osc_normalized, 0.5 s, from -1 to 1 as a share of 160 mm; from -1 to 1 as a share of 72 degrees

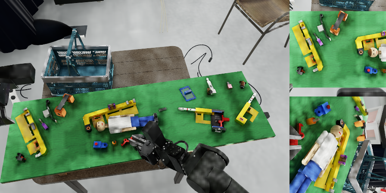R 459 22 168, 63 59 -51, 68 -73 -1, 10. L 540 356 366, 9 -8 -99, -100 0 -9, 107. Camera 143 37 937, 54 -9 -84, -17 -99 0

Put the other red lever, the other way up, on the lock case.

[-0.023, -0.074, 0.122, 0.193, 0.200, -0.245, 1.00, 0.000, 0.000, 0.000, 0.000, 0.000, 0.000, -1.00]
